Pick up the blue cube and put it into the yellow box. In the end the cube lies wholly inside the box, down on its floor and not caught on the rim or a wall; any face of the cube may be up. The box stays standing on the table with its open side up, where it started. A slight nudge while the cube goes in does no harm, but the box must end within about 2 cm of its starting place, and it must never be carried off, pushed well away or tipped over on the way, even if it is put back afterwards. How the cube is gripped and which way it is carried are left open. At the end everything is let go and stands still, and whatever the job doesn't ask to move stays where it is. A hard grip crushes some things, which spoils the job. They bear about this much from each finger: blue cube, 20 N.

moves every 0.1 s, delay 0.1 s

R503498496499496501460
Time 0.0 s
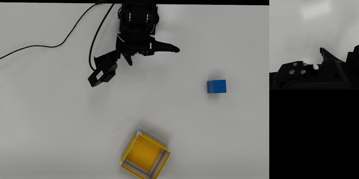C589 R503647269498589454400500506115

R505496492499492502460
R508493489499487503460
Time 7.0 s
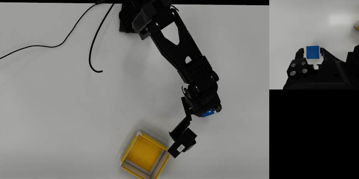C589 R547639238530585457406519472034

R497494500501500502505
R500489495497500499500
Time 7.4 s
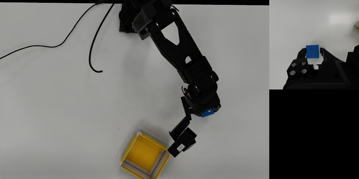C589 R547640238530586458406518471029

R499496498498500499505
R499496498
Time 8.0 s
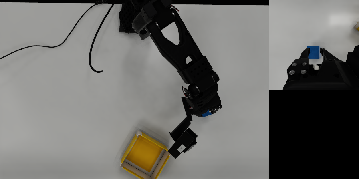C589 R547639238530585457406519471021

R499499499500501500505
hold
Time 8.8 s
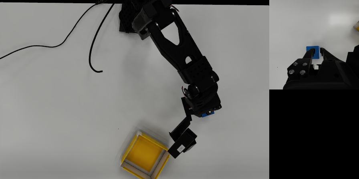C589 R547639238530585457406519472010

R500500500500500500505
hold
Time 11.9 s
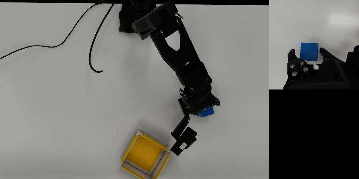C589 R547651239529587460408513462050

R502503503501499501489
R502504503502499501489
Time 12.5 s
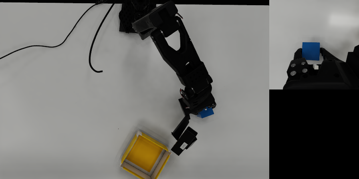C589 R547650239529587460409513462038

R500494501501500501495
R500485501501500500505
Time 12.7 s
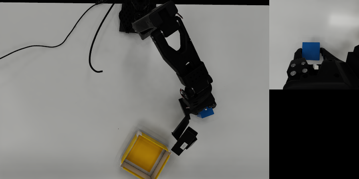C589 R547650239529587460409513462037

R498470496499500500500
R496457490497502499505
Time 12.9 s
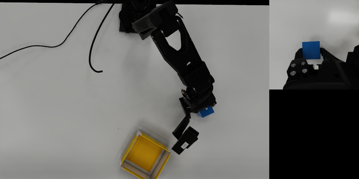C589 R547650240526590464408511462035

R495451482493503497500
R492455480493503498505
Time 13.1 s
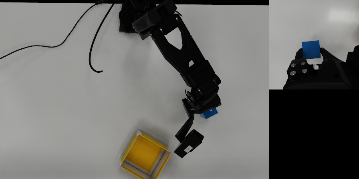C589 R547642239526590464409511461034

R493472486495503498500
R496489493496502498500
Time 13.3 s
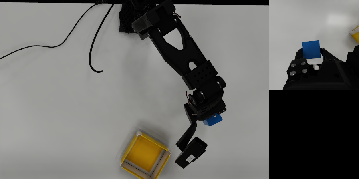C589 R546635237527588461408511462034

R496497497
R496495497
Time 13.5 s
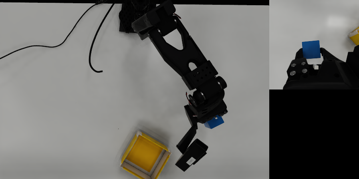C589 R546632235528587459408511462034

R496495497
R496495497
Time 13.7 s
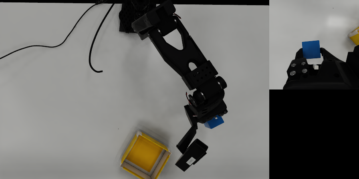C589 R546632236528587459408511462034

R498497498
R498498498
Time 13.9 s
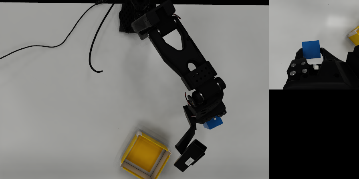C589 R545632235527587458408511463034

hold
hold
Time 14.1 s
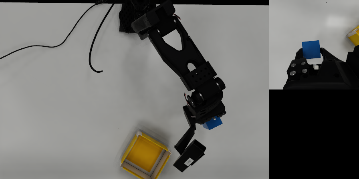C589 R545632235527587458408511463034

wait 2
R493500492498502500500
R487500483496503501500
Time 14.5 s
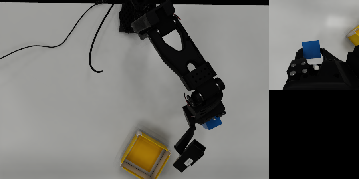C589 R544632234526587458408510463034

R480500477496505502500
R477499474496506502500
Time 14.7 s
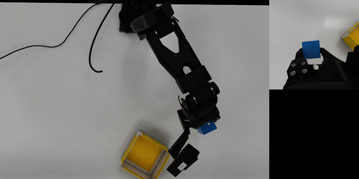C589 R541632231525586455407509465034

R476500475496506502500
R475500477495506502500
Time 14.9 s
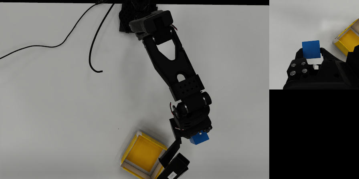C589 R536631225522584450405506469034

R473500478495506502500
R472499478494506502500
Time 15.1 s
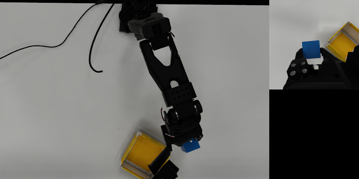C589 R531631220518583447404504473034

R481500485495504501500
R480501486495504502500
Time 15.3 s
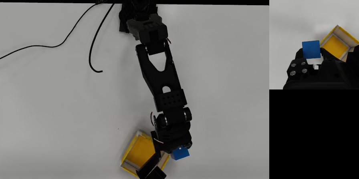C589 R525631216515581443403501477034

R473503483495505503500
R469504482494507503500
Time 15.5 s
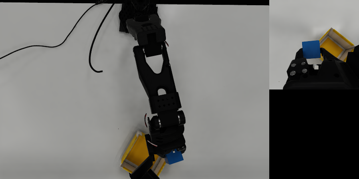C589 R521632214512579440402499479034

R473510484495505503500
R475519485497504503500
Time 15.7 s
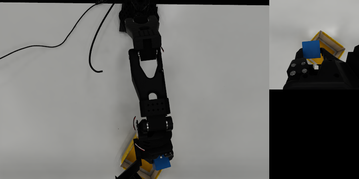C589 R516632211508577437401497483034

R482518490499503502500
R493520493
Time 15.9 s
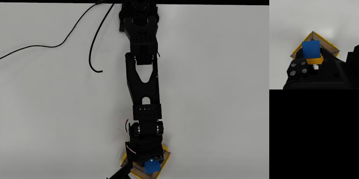C589 R510637207504576435401494487034

R500526493501499500500
R502528497504499500500
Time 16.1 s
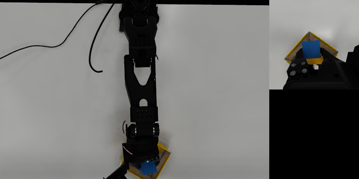C589 R509640205503576435401493488034

R504521498503499500500
R503508498500499500514
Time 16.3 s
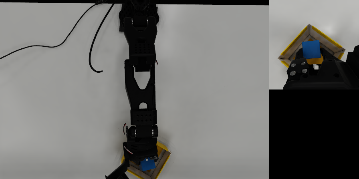C589 R509647205503578438401494487034

R502502499500499500509
R503493499498499500505
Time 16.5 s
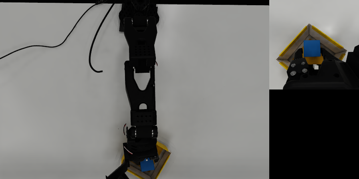C589 R509647205503578438401494487037

R504485500497499500500
R503473504496499500500
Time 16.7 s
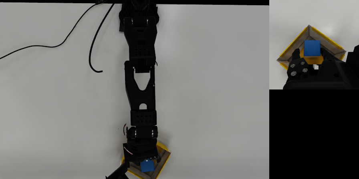C589 R509646204503577436401493487043

R503461507495499500500
R502461512495499500500
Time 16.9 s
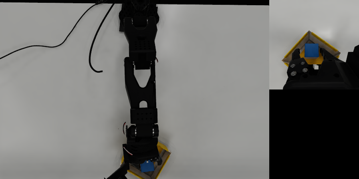C589 R509641204503575433401493487043

R502465515495499500500
R501481510
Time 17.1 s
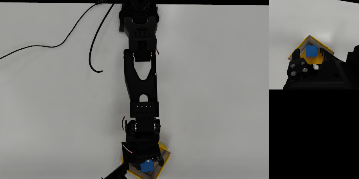C589 R509630207503571430401493488043

R502496503
R502503502
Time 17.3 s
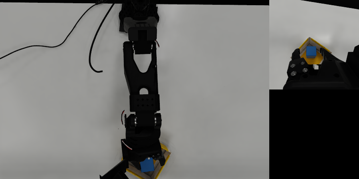C589 R508627209503569428401492488043

R502502501
R502502501
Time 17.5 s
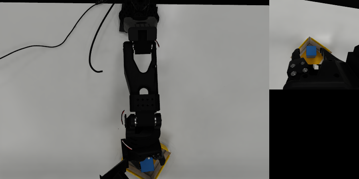C589 R508627209503569428401492488043

R503502501
R502501501
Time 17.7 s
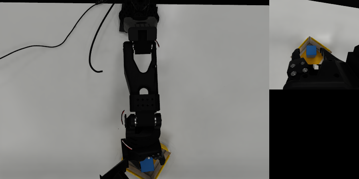C589 R508627209503570428401492488043

R502501501
hold
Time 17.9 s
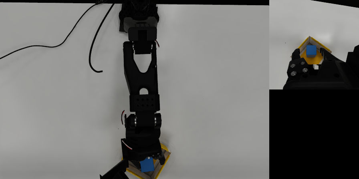C589 R508627209503570429401492488043

hold
hold
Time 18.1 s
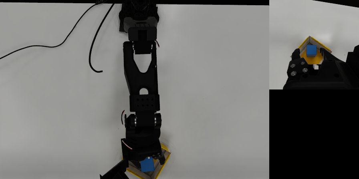C589 R509627209503570429401492488043

hold
hold
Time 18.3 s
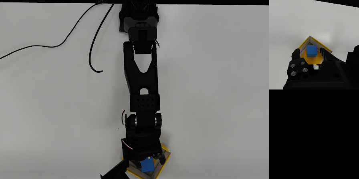C589 R509627209504570429401492487043

hold
hold
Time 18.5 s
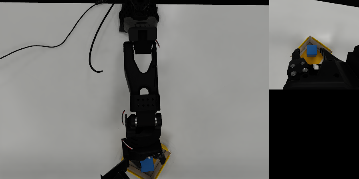C589 R509627209504570429401492487043

hold
hold
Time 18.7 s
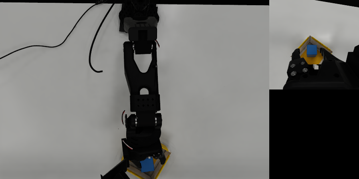C589 R509627209504570429401492487043

hold
hold
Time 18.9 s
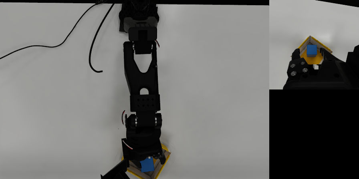C589 R509627209504570429401492487043

hold
hold
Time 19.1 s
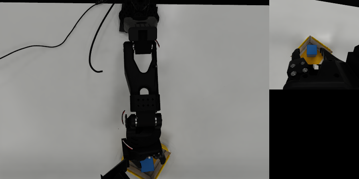C589 R509627209504570429401492487043

done
